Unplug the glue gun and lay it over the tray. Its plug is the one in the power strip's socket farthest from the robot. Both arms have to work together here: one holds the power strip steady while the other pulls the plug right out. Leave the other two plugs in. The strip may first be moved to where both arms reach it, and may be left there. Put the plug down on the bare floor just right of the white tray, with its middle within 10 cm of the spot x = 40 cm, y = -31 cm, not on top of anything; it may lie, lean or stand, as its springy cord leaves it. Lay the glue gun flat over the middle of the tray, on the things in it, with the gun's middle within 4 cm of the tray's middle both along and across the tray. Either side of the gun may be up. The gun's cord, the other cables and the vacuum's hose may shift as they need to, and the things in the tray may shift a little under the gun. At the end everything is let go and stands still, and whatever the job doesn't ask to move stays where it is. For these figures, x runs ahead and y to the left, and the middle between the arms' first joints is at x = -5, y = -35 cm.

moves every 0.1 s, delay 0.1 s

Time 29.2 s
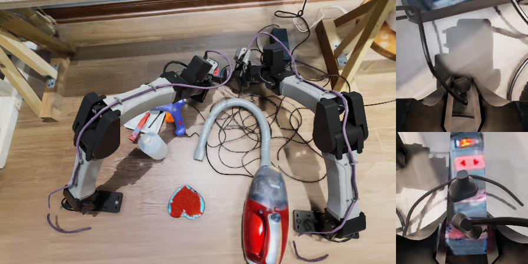C572 R527676366415540534538502592044 L498676350531580552585502447024

R504498503499504498490 L497488491
R497498499 L497488491
R496498498 L497488491
R496498498 L497488491
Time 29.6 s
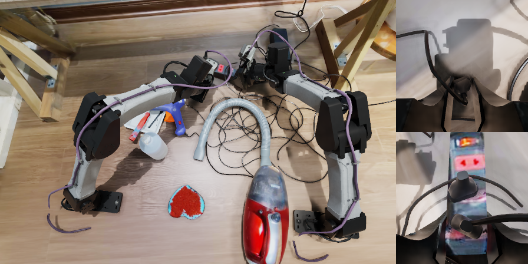C572 R530676368417541538542502591044 L498676350531580552585502447024

R496498498 L497488492
R496498498 L498488493
R496498498 L498488493
R496498498 L498488493
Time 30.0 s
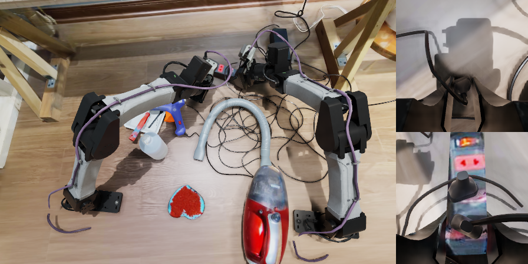C572 R530676368417541538543502590044 L497676349531580551585502447024

R495498498 L498488493
R496498498 L498488493
R497498499 L498488493
R497498499 L498488493
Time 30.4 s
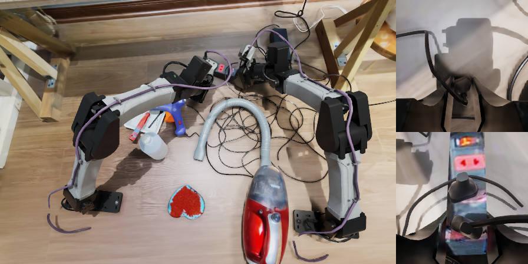C572 R530676368418543539544502590044 L497676349531580551585502447024

R496498499 L498489494
R496498498 L498491496
R496498499 L498497496
R496498499 L497502497
